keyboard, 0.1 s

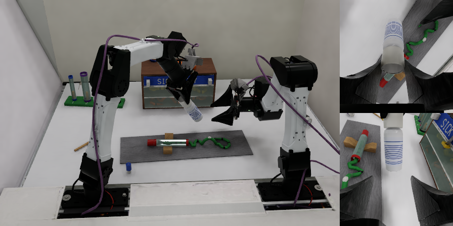R 170 725 1112, -100 3 3, 2 -25 97, 69. L 54 664 1104, 50 84 21, 64 -20 -74, 39. Camera 822, 0 55 84, 100 0 0

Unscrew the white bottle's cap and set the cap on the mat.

R> a13 L> x39
